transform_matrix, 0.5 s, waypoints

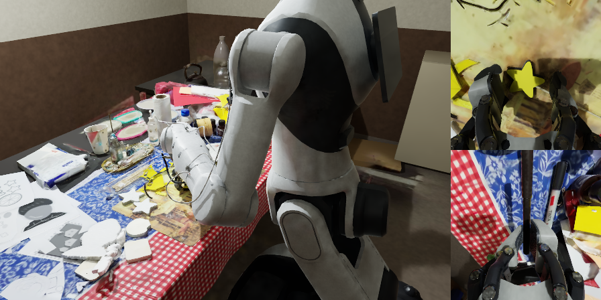R 337 -326 92, 8 24 -97, 95 -32 0, 9. L 323 95 16, 19 -39 -90, -89 -46 1, 61. Camera -258 823 659, 46 -75 -48, -85 -52 0
right matrix: 0.314 0.946 0.082 0.337 0.914 -0.324 0.243 -0.326 0.257 -0.002 -0.967 0.092; gripper: 0.009
left matrix: 0.419 -0.887 0.194 0.323 -0.799 -0.461 -0.386 0.095 0.432 0.007 -0.902 0.016; gripper: 0.061

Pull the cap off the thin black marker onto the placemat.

right matrix: 0.309 0.948 0.083 0.329 0.915 -0.320 0.245 -0.304 0.259 0.000 -0.966 0.106; gripper: 0.000
left matrix: 0.415 -0.889 0.194 0.323 -0.803 -0.458 -0.382 0.096 0.428 0.003 -0.904 0.054; gripper: 0.064
